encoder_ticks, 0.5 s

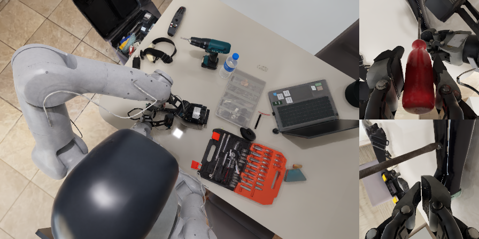R joints -61 -97 10 -87 50 20 -73, 344 190 49, 80 24 -55, -52 -15 -84, 0. L joints 116 80 -119 -114 -18 -26 -33, 345 128 190, 4 2 -100, -100 0 -4, 33. Camera 199 -61 1086, 14 10 -99, 56 -83 0
1351,940,2164,1062,2613,2271,1222,0,3364,2958,690,749,1839,1749,1668,33

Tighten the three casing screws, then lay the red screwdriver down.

1348,942,2165,1065,2619,2278,1222,0,3384,2893,656,723,2096,1657,1738,0
